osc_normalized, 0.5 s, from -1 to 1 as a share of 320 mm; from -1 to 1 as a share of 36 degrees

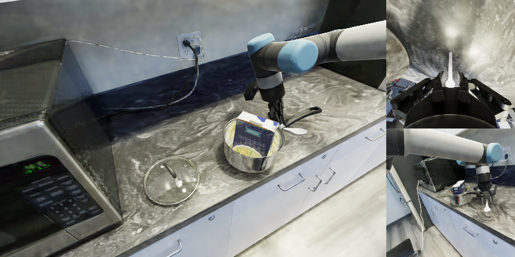R 670 -23 30, -33 -22 -92, 57 -82 -1, 38. Camera 341 467 492, 68 -30 -67, -47 -88 -8

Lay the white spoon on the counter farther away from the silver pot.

[-0.007, 0.000, -0.014, 0.000, 0.000, 0.000, 0.11]
